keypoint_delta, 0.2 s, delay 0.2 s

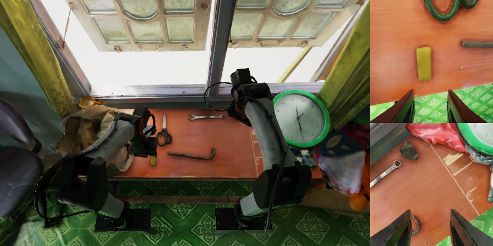R 210 682 426, 22 93 30, 82 -1 -57, 44. L -154 822 334, 20 98 -7, 98 -20 -5, 38. Camera 894, -1 86 51, 100 2 0

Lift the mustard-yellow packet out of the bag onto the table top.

R500500500496500503504500497 L495466503498500512507499513
